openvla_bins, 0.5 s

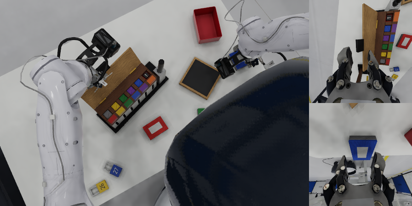R 333 -168 1030, 20 8 98, -44 -88 17, 69. L -166 -97 829, 16 -23 96, 71 70 4, 43. Camera 1023, 0 -19 -98

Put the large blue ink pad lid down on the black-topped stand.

124 124 129 140 155 123 215 128 128 128 128 128 128 99
